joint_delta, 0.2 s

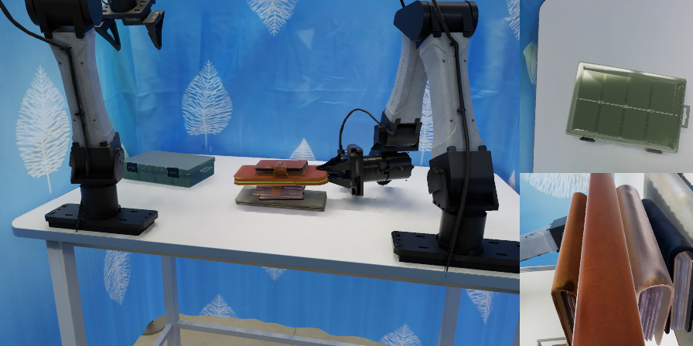R joints 17 118 46 -21 -86 0, 214 -71 63, -29 96 -7, -2 -8 -100, 14. L joints 13 76 99 -83 7 10, 273 354 327, 52 0 -86, 2 -100 1, 98. Camera -656 -136 320, 94 21 -28, 22 -98 0

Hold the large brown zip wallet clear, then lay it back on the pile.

R499465511472503496486
